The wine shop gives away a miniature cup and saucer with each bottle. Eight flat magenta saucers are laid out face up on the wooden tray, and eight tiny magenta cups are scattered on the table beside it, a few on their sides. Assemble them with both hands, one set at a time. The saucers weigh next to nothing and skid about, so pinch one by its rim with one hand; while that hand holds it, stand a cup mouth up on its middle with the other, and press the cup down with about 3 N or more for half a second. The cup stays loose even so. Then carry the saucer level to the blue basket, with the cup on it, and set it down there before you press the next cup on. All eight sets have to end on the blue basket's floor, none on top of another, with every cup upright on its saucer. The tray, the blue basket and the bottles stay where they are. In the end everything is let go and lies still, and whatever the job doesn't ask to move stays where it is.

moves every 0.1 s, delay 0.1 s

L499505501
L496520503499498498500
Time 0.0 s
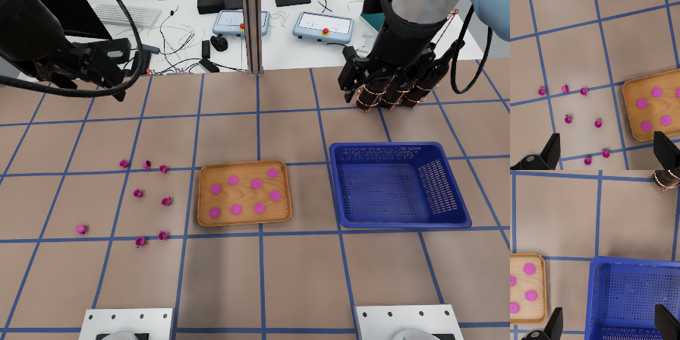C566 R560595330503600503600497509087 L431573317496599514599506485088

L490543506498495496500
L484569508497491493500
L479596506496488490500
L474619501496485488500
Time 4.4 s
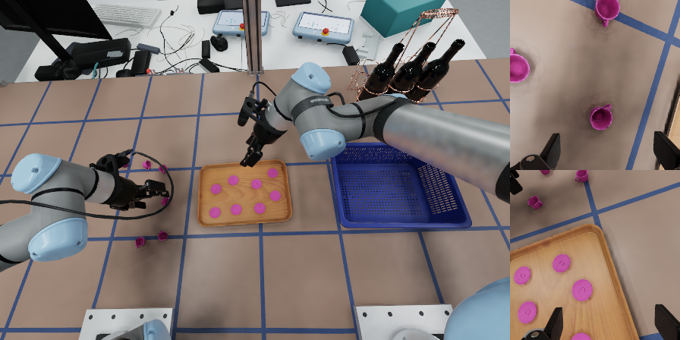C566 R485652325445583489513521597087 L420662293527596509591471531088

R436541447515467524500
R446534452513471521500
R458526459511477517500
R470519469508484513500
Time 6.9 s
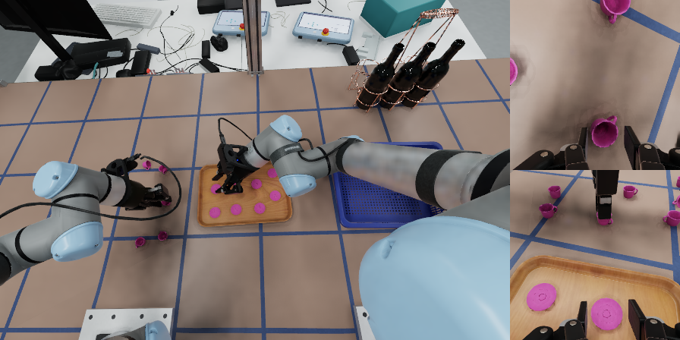C566 R463666307430568478470500595043 L421671295527596511590471533039

L502505499
L501504499
R497504499 L501502499499500500480
R495508499 L501502499499500500480
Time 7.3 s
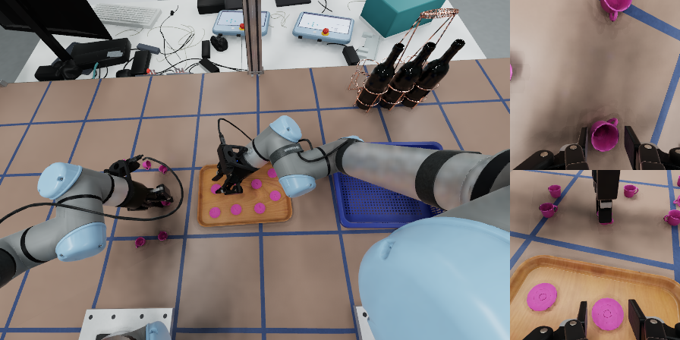C566 R463667306430568478470500595043 L422672295527596511590471533039

R493511499 L500501499499500500480
R492513499 L500501500
R493511500 L500500501500500500488
R495510501 L500500501500500500492
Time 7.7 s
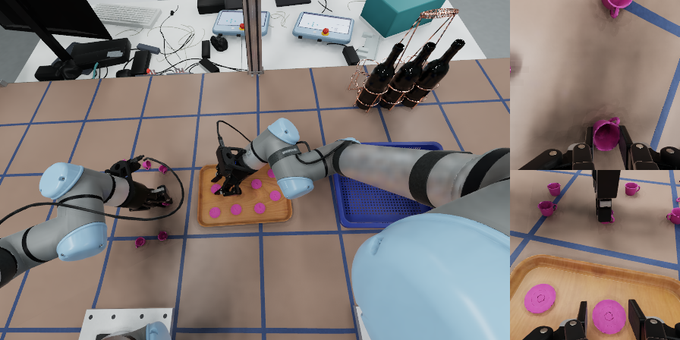C566 R461669306430568478470500595043 L422673295527596510590471533028

R497509501 L500499500500500500492
R498507501 L500496500500500500492
R499506501 L500494500
R499504501 L500491500
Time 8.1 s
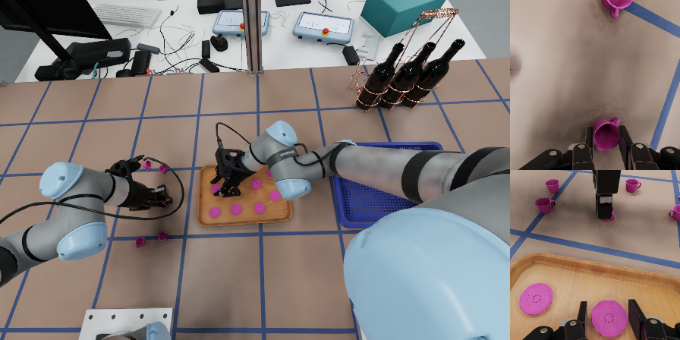C566 R461671306430568478470500595043 L422673295527596510590471534028

R499503501 L499490501
R500503501 L499490501
R500502501 L499490501
R500502502 L499490501
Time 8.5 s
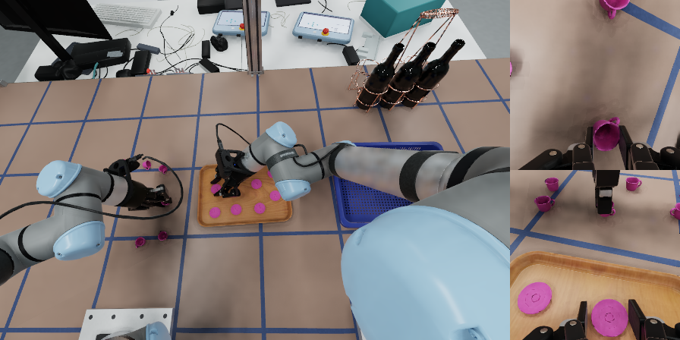C566 R460672306430568478470500595043 L422671294527596509590471534028

R500502502 L499491501
R500502501 L499492501
R500501502 L499492501
L499493501
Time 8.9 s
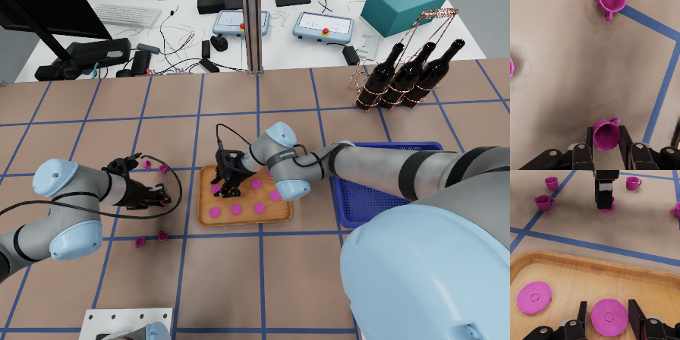C566 R460672306430568478470500595043 L422669294527596509590471534028

L499494501
L499494501
L499494501
L499494501
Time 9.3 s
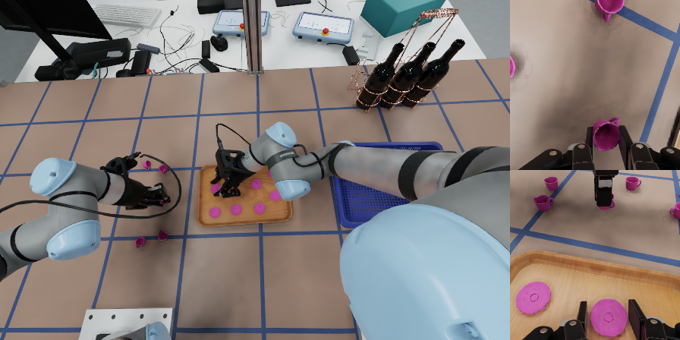C566 R460672306430568478470500595043 L422668294527596509590471534028

L499494501
L499494501
L499494501
L499494501
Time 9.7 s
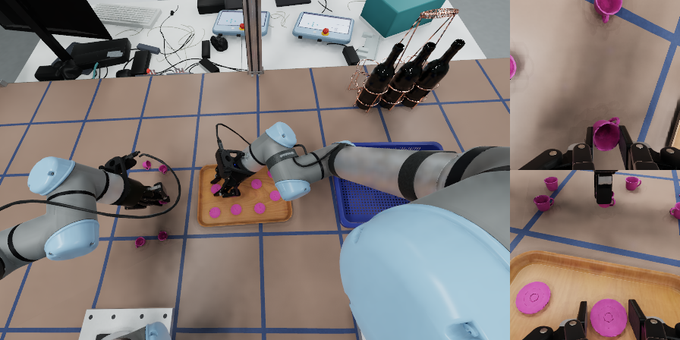C566 R460672306430568478470500595043 L422667294527596509590471534028

L499494501
L499494501
L499495501
L499497501
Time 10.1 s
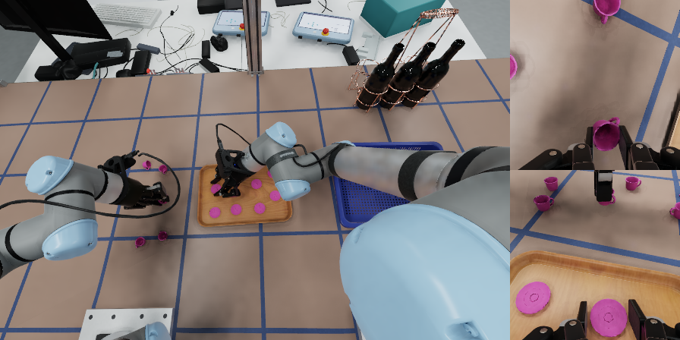C566 R460672306430568478470500595043 L422666294527596509590471534028

L499497501
L499498501
L499498501
hold
hold
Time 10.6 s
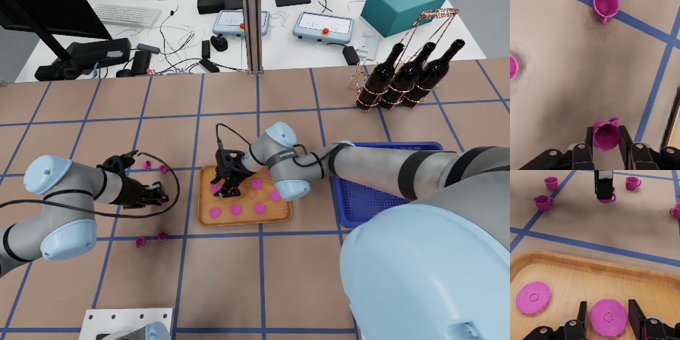C566 R460672306430568478470500595043 L422665294527596510590471534028

hold
L509499504
L532497513500502500490
L563493523
L592491529500504500490
L608490527500504500490
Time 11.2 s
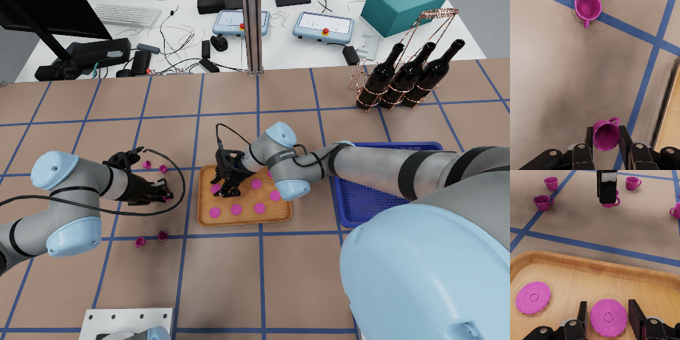C566 R460672306430568478470500595043 L428664298527596510590471532028

L599491521500504500490
L574494513
L547497506
L526499503
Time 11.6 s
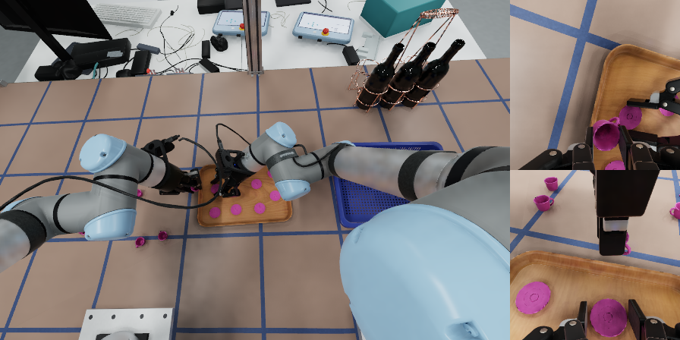C566 R460672306430568478470500595043 L451662303528596509591471529028

L513500501
L506501500
L503501500
hold
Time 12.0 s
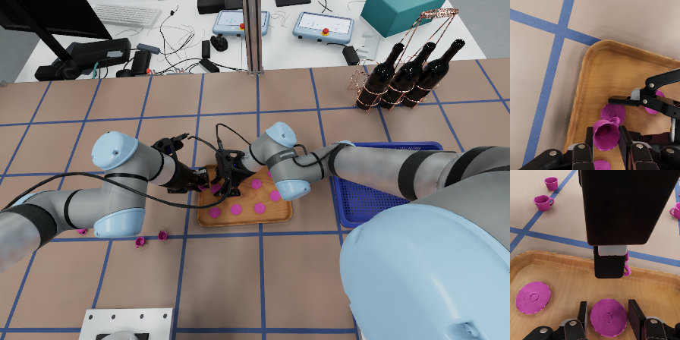C566 R460672306430568478470500595043 L455661304528596509591471529028

hold
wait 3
R500500501 L503504501
R500498501 L506507502
L506507502
